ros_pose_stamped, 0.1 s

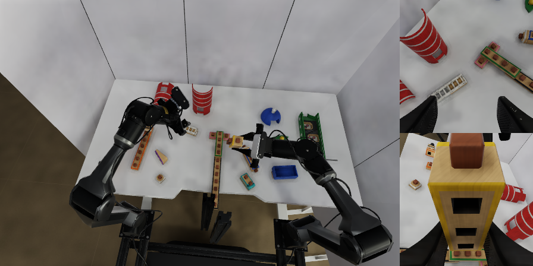R 227 -53 273, 27 86 -43, 92 -10 37, 31. L 307 140 287, 47 -40 -79, -77 -62 -15, 55. Camera -149 49 993, 49 3 -87, 7 -100 1
right_pose: {position: {x: 0.2269, y: -0.0530, z: 0.2727}, orientation: {x: -0.560, y: -0.633, z: -0.489, w: 0.218}}
right_gripper: {position: 0.0312}
left_pose: {position: {x: 0.3072, y: 0.1397, z: 0.2870}, orientation: {x: 0.840, y: -0.432, z: 0.319, w: 0.075}}
left_gripper: {position: 0.0552}

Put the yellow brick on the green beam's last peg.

right_pose: {position: {x: 0.2268, y: -0.0529, z: 0.2727}, orientation: {x: -0.560, y: -0.633, z: -0.489, w: 0.218}}
right_gripper: {position: 0.0000}
left_pose: {position: {x: 0.2569, y: 0.0709, z: 0.3205}, orientation: {x: 0.714, y: -0.596, z: 0.349, w: 0.116}}
left_gripper: {position: 0.0554}
